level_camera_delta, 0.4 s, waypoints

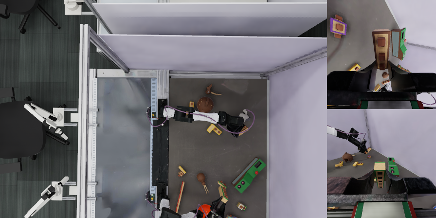R 335 1750 -539, 61 -17 78, 79 3 -61, 31. L 445 1868 -129, 62 65 -44, 35 -73 -59, 31. Camera 2009, -3 100 2, 100 3 0

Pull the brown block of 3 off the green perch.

R500500500500500500469 L491546540511470534469
